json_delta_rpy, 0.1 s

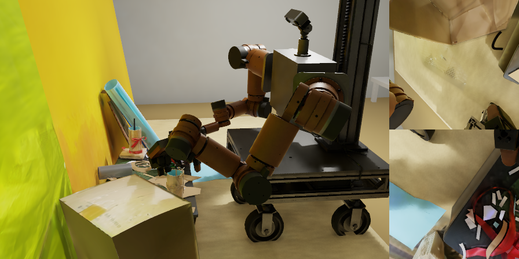R 416 -219 32, 2 9 -100, -99 14 -1, 41, tips -95 -76 147, -97 -117 151, -73 -134 149, -38 -90 41, -19 -109 35. L 447 224 184, -51 31 -80, 76 -27 -59, 151, tips -95 46 167, -181 205 114, -158 229 110, -37 91 42, -19 109 34. Camera 561 1713 911, -10 -93 -34, -99 10 0

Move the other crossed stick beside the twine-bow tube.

{"right": {"position": {"x": 0.6, "y": 0.8, "z": -2.7}, "rotation": {"roll": 0.3, "pitch": 0.2, "yaw": -0.2}}, "left": {"grip": 0.99}}
